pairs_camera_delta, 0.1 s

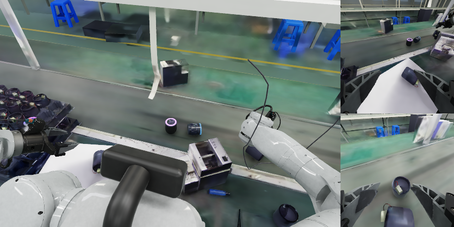R 417 78 891, 55 9 83, 70 50 -51, 78. L -363 91 736, 54 2 84, 76 43 -49, 79. Camera 774, 0 -73 -68

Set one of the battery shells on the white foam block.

R: position x=+3 y=+11 z=-6 rotation rx=-1.6 ry=+1.2 rz=+1.0 grip=+1
